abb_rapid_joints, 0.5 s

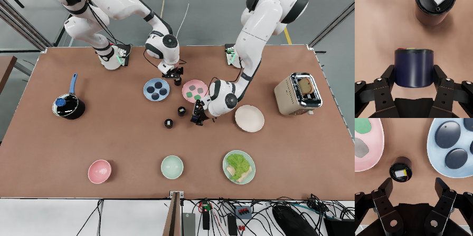R joints 34 19 30 -122 -1 135 64, 209 -19 111, -17 -1 -99, 2 -100 0, 80. L joints -31 33 -3 -113 -34 147 100, 507 143 45, -9 -34 -94, -97 26 0, 58. Camera 822 24 940, -33 -1 -94, 0 100 -1
T_ROB_R: MoveAbsJ [34.4,19.3,30.2,-122.4,-1.1,135.0,63.7], vmax, fine, tool0;
T_ROB_R: g_MoveTo 79.5;
T_ROB_L: MoveAbsJ [-30.6,32.9,-3.3,-112.9,-34.1,147.0,100.5], vmax, fine, tool0;
T_ROB_L: g_MoveTo 58.3;

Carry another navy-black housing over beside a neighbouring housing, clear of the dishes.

T_ROB_R: MoveAbsJ [38.5,26.7,28.5,-117.3,-5.0,137.0,68.0], vmax, fine, tool0;
T_ROB_R: g_MoveTo 79.2;
T_ROB_L: MoveAbsJ [-30.4,32.4,-3.5,-113.2,-34.2,146.7,100.7], vmax, fine, tool0;
T_ROB_L: g_MoveTo 34.7;
